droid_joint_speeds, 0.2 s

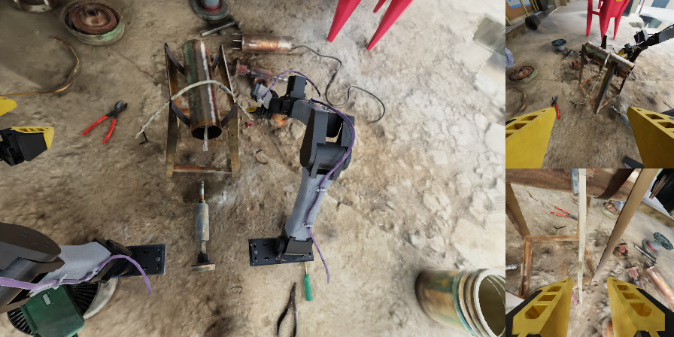R joints -6 133 89 -10 -51 -70, 533 -157 357, 45 73 -51, 89 -31 34, 42. L joints 52 88 87 -87 63 86, 277 344 600, 71 -54 -46, -59 -80 4, 92. Camera 18 -3 1025, 34 -19 -92, -6 -98 18

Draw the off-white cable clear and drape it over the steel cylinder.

[-0.26, -0.28, -0.34, -0.02, -0.20, -0.31, 0.55, 0.00, 0.00, 0.00, 0.00, 0.00, 0.00, 0.00]
